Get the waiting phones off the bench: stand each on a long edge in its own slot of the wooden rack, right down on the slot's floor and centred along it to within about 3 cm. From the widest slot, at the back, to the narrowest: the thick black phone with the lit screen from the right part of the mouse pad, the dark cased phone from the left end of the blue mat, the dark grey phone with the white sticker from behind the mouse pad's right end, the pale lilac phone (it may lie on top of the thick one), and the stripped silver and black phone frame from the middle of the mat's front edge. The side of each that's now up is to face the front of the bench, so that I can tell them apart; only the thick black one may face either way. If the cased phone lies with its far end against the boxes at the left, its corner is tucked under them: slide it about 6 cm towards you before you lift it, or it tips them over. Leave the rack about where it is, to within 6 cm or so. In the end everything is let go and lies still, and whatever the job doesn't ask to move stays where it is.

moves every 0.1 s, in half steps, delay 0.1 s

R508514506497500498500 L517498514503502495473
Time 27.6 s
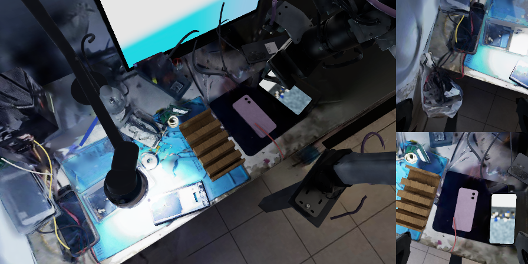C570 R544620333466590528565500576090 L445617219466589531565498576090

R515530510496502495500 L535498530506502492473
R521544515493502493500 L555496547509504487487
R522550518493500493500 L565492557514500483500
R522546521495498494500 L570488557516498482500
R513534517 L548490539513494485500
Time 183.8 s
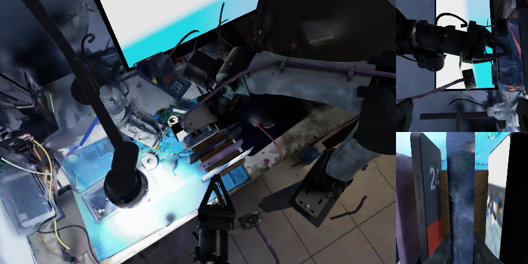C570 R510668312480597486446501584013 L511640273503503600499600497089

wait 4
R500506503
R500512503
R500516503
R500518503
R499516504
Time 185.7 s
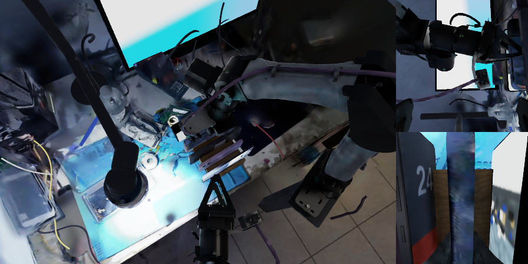C570 R509675312480597486447501585013 L511639273503502600499600498089

R499514504
R499514504
R500500500
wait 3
R500500503500500500516
R500500503500500500516
R502500501500500500514
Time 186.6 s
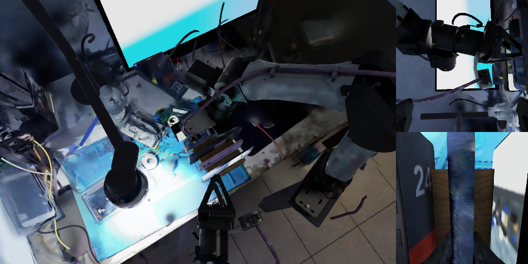C570 R509676312480597486447501585021 L511639273503502600499600498089

hold
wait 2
R504478498
R503454500
R500408500
R496366502
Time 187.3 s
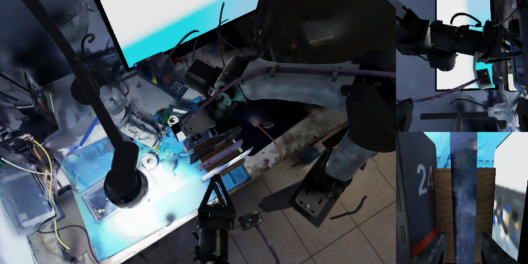C570 R510674312481597485447502585029 L511639273503502600499600498089

R500386500
R512430494
R521478488496500492500
R516494492496500492500
R507494497
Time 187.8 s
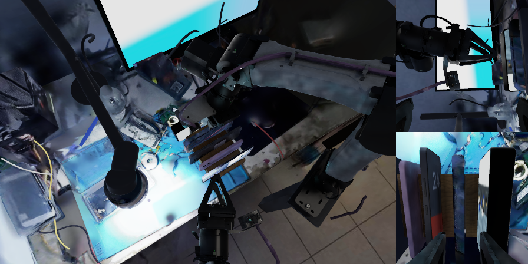C570 R509659313479597487447500585029 L511639273503502600499600498089

R500492500
R496494502
R495496504
R496498502
hold
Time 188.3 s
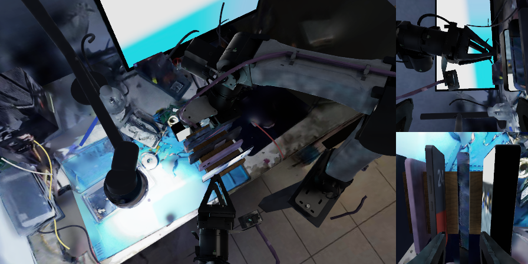C570 R509658312480597486447501585029 L511639273503502600499600498089

hold
hold
hold
hold
hold
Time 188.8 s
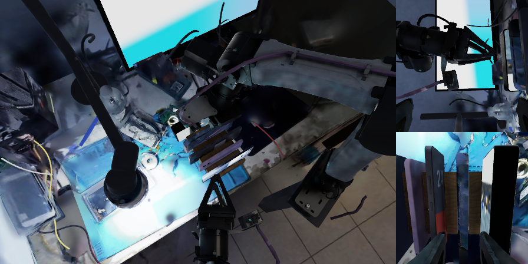C570 R509658312480597486447501585029 L511639273503502600499600498089

hold
hold
hold
hold
hold
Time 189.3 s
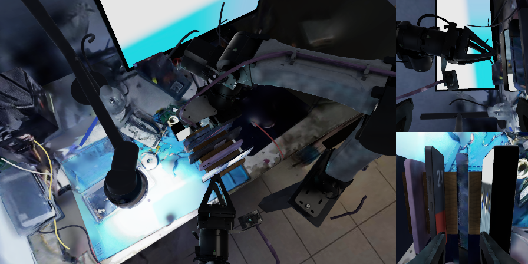C570 R509658312480597486447501585029 L511639273503502600499600498089

hold
hold
hold
hold
hold
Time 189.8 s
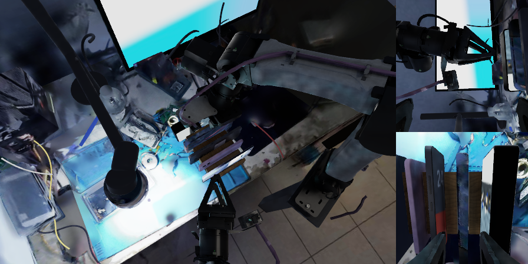C570 R509658312480597486447501585029 L511639273503502600499600498089

done
